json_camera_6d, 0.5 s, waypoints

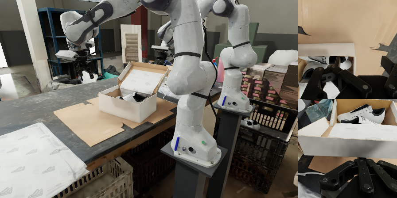R 46 -196 1299, -35 88 -33, -88 -20 42, 0. L -360 -125 1022, 9 85 52, -85 -21 48, 88. Camera 540, 1 -92 -39
{"right": {"position": [0.046, -0.196, 1.299], "rotation": [-0.307, -0.442, -0.843, -0.884, -0.196, 0.425], "gripper": 0.000}, "left": {"position": [-0.360, -0.125, 1.022], "rotation": [-0.517, 0.489, -0.703, -0.851, -0.209, 0.481], "gripper": 0.088}}

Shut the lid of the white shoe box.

{"right": {"position": [0.004, -0.235, 1.197], "rotation": [-0.311, -0.428, -0.849, -0.891, -0.180, 0.417], "gripper": 0.000}, "left": {"position": [-0.360, -0.125, 1.022], "rotation": [-0.517, 0.490, -0.702, -0.852, -0.208, 0.481], "gripper": 0.087}}
